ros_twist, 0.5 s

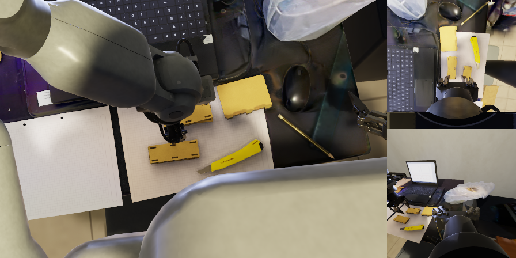R 294 -328 191, 78 24 -59, 27 -96 -3, 89. L 289 35 40, 0 -1 -100, -99 -12 0, 50. Camera 103 13 1071, 16 -2 -99, -11 -99 0

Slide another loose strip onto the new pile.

right_twist: {linear: {x: 0.000, y: 0.000, z: 0.000}, angular: {x: 0.00, y: 0.00, z: 0.00}}
right_gripper: {position: 0.089}
left_twist: {linear: {x: 0.029, y: -0.012, z: -0.005}, angular: {x: 0.01, y: 0.00, z: 0.03}}
left_gripper: {position: 0.050}
